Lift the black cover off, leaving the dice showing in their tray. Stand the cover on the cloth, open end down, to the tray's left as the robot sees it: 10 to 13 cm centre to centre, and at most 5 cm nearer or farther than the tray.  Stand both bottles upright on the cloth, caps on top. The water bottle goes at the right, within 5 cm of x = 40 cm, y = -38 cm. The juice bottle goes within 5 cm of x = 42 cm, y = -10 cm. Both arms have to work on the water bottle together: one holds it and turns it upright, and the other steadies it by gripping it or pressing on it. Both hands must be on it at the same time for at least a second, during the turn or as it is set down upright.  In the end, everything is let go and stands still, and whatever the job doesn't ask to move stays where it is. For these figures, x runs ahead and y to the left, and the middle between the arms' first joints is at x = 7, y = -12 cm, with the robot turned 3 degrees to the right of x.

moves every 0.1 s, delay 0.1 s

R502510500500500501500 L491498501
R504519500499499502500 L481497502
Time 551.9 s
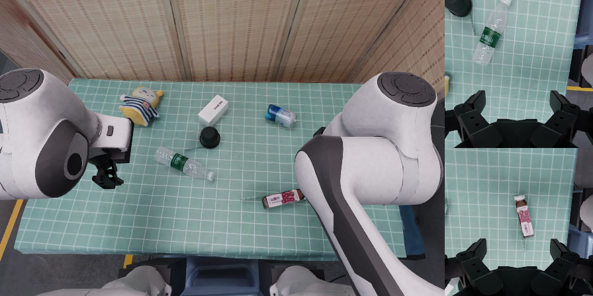C568 R560652296500600497499497400085e561566181 L435652298502600498503498400085e436565181

R507537500498498506500 L465494504
R509552501496496511500 L451492505500500501500
R511566501494494515500 L439490505
R511574502493493518500 L434490506500501501500
R510577503491493518500 L432490506
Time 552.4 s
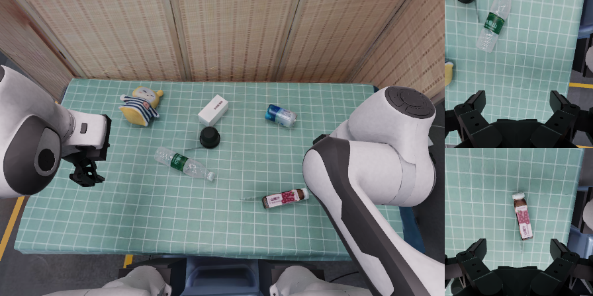C568 R564667295488599493504493400085e564563189 L419648299502600501505501400085e436565182

R510578504490492518500 L433490506499501502500
R509578505490491517485 L440491506
R509578505489491517485 L446493506498501502500
R507571505490492514489 L459495505497502501500
R505565505491492511500 L468497504497502501500
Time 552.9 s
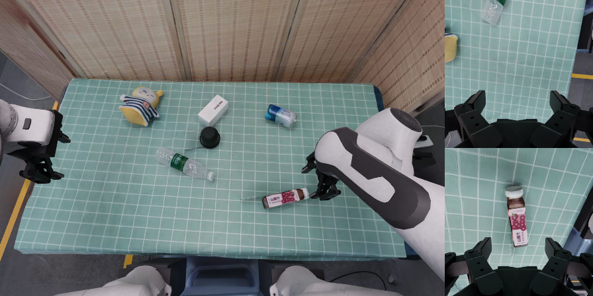C568 R566692294467592480515484402070e567558214 L398644301500600503505502400085e436563186

R502552505494494507500 L480499502497502501500
R499540504496496504500 L488500500497501501500
R499526505498497501500 L493501499497501500500
R500515505 L495501498
R500508505 L495501497
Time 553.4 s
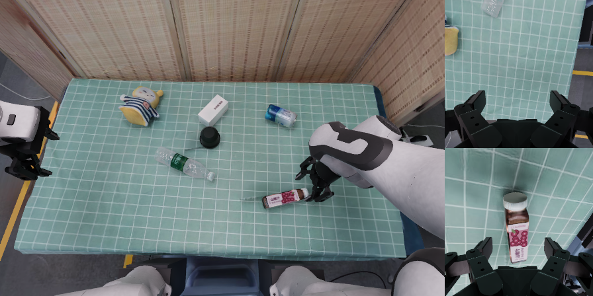C568 R566705294463589472521479405070e566560234 L394644302500600502504502400085e435562189

R500505504 L495501497
R500505503 L496501497
R501506502 L497501498
R501505501 L498501499
R501504500
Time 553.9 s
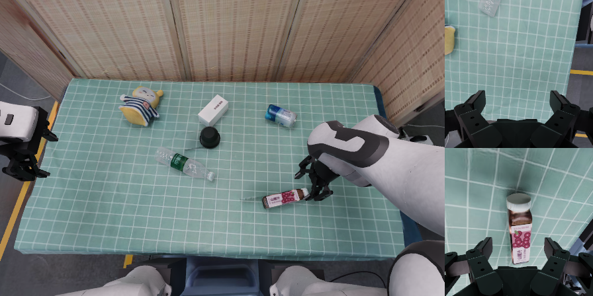C568 R566706295463589473521480404070e566560236 L393644301500600500504500400085e435562190

R501502500
hold
hold
hold
hold
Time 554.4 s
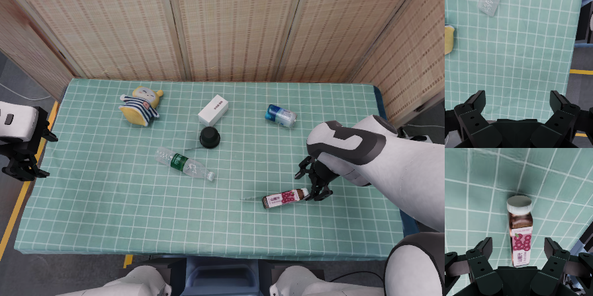C568 R567706295463589472522479405070e565561239 L393644301500600499503499400085e435562190

hold
R493513498501501500500
R488527497
R485537492
R484542486
R486538486
R489531487
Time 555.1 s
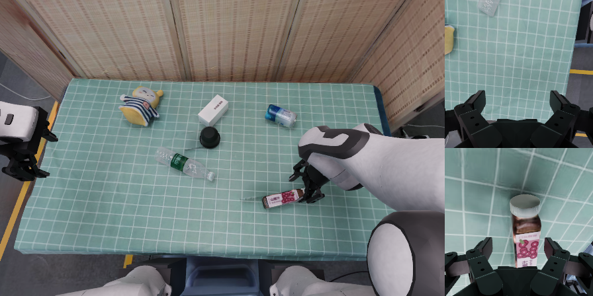C568 R562716293462589474520481404070e564563245 L393644301500600499503499400085e435562190

R492519491
R495510493
R496504494499499500500
R496502495
R496501496500499500460
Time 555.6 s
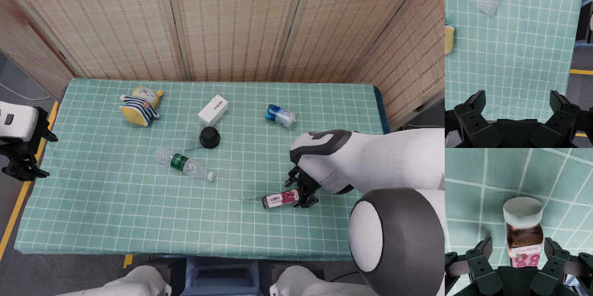C568 R561721291463589473521480404070e562565250 L393644301500600499503499400085e435562190

R496501496500499500460
R497501496500499500460
R497501496500499500460
R497501496500499500460
R497501497500500500460
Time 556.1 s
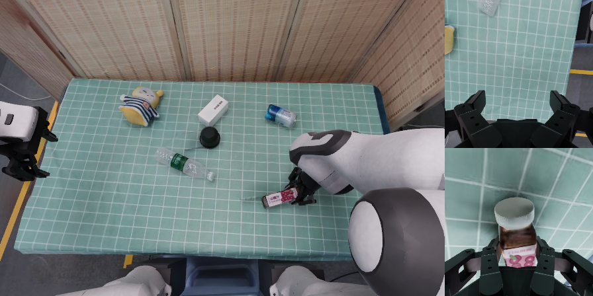C568 R560721291463589473521480404041e562565250 L393644301500600499503499400085e435562190

R497501496499500500460
R497501496499500500460
R497501496499500500460
R497501496
R497501496
R497501496
R498501496
R497489496500500497490
R497476496500500494490
R491464497502500487490
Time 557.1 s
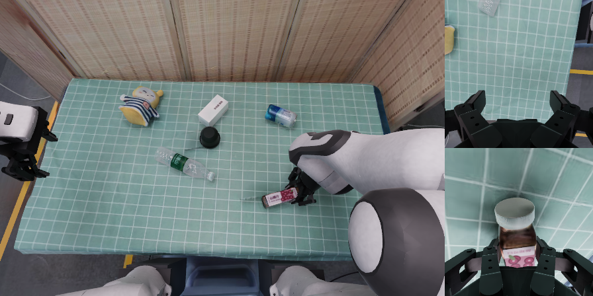C568 R561721291465589472522479405040e562564247 L393644301500600500503500400085e435562190

R485452499504500481490
R474448502507500478490
R467447502508501476490
R461454501509502475490
R460461501509502475490
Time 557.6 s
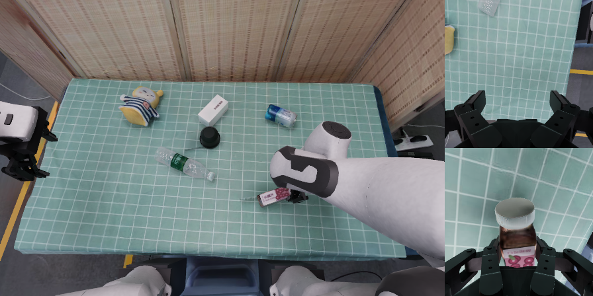C568 R552708292491597475519477404040e561559232 L393644301500600500503500400085e435562190

R460468502509502474490
R462472502508502474490
R464474503507502473490
R465474507507502472490
R465474511507503472490
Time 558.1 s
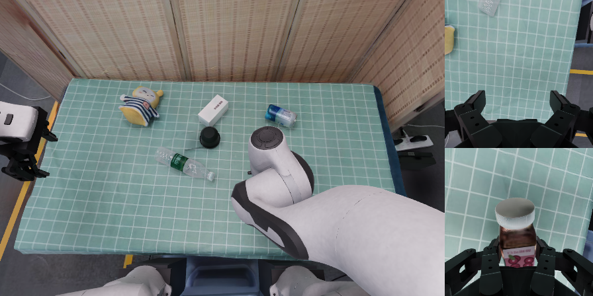C568 R536701291519597485515482403040e557558222 L393644301500600500503500400085e435562190

R464476515507503471490
R463480517507503471490
R462483519507503471490
R462487520507503471490
R461488521507503470490
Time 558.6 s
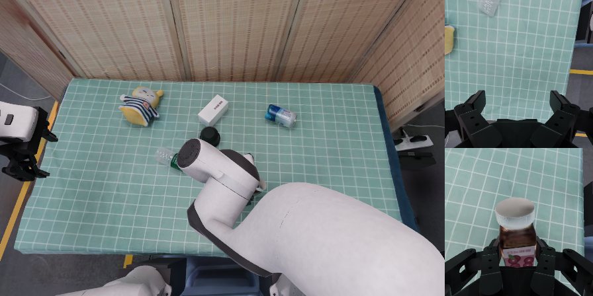C568 R519694290552585495510488401040e547561230 L393644301500600500503500400085e435562190

R461490522508503470490
R460492523508503470490
R463494523509503470490
R466496524509503469490
R473498523510503471490
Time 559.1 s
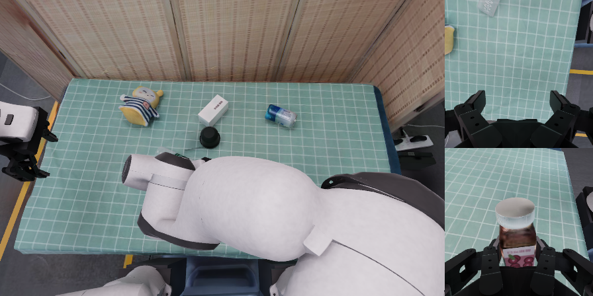C568 R504694291577564501508491401040e532570247 L393644301500600500503500400085e435562190

R478499523510503473490
R487501522509503479490
R494501522508502483490
R500500521508502488490
R503497520507502491490
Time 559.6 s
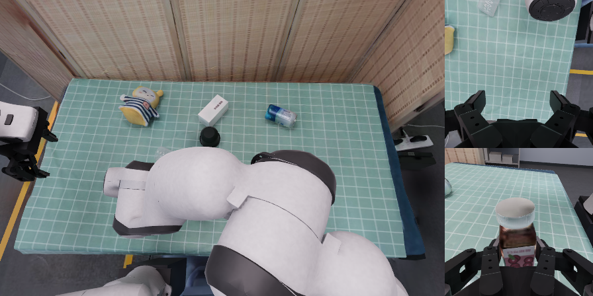C568 R497699291588548503506494400040e518583257 L393644301500600500503500400085e435562190

R503496519507502494490
R504498519507501496490
R504498519507501496490
R505498519508501496490
R505498519508501496490
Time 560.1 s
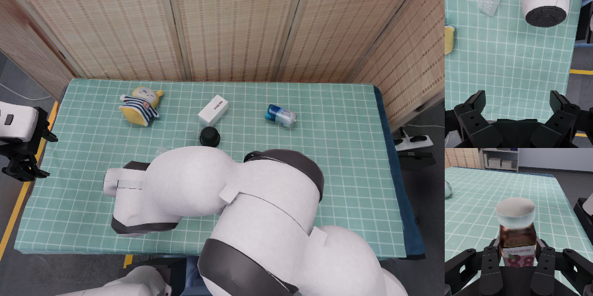C568 R497700292589545502506494400040e516586259 L393644301500600500503500400085e435562190

R505498519507501497490
R505498519507501497490
R505498519507501497490
R505498519507501497490
R505498519507501497490
R504494514507501497490
R503490510507501497490
R503487513507501497490
R504485516507501497490
R505485518507501497490
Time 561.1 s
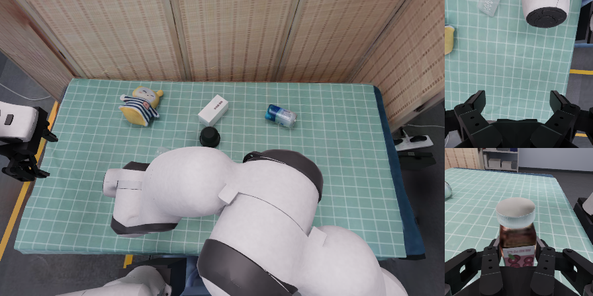C568 R497700292589545502505495400040e516586259 L393644301500600500503500400085e435562190

R505486519507501497490
R505488519507501497490
R505490519507501497490
R505492518507501497490
R505495518506500497490
R504497517506500497490
R504499517506500497490
R504500517506500497490
R504502517506500497490
R504501517506500497490
R504501518506501497490
R505501518506501497490
R505501518506501497490
R505501518506501497490
R505501518506501497490
R505501518506501497490
R505501518506501497490
R504494515506501497490
R503487512506501497490
R503480512506501497490
R503473512506501497490
R504471514506501497490
R505468515506501497490
R506469516506501497490
R507470516506501497490
R507472515505501496490
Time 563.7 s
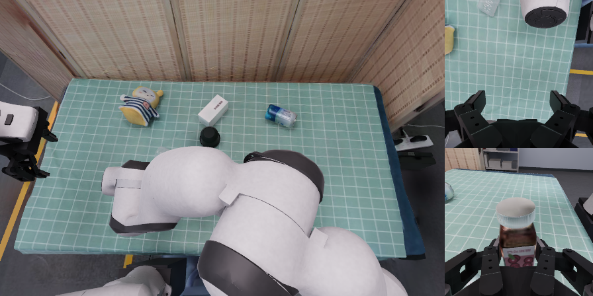C568 R496698293589545503505496400039e516586258 L393644301500600500504500400085e435562190

R508474514505501496490
R508475514505501496490
R508476513505500496490
R508476513505500496490
R506479512504500497490
